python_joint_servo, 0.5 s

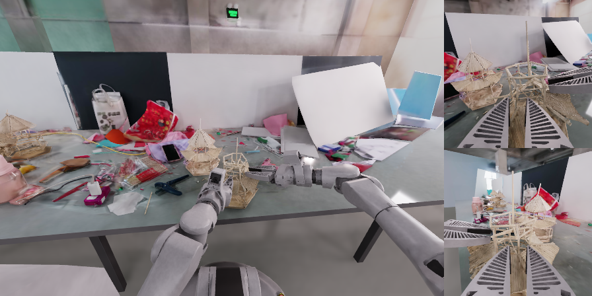R joints -66 -35 -12 -80 24 -11 58, 383 -95 142, 47 84 -26, 87 -49 0, 31. L joints 98 3 25 -127 8 39 7, 340 13 142, 94 -22 -26, -25 -96 -11, 31. Base. Camera -245 26 583, 89 0 -46, 0 -100 0
right.servo_j([-1.159, -0.606, -0.215, -1.397, 0.419, -0.190, 1.014])
right.gripper.move(0.031)
left.servo_j([1.711, 0.048, 0.438, -2.209, 0.143, 0.675, 0.126])
left.gripper.move(0.031)
base.move(0.000, 0.000, 0.000)

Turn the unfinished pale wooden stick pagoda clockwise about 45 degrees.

right.servo_j([-1.125, -0.571, -0.245, -1.368, 0.399, -0.187, 0.996])
right.gripper.move(0.032)
left.servo_j([1.656, 0.029, 0.433, -2.144, 0.137, 0.666, 0.124])
left.gripper.move(0.032)
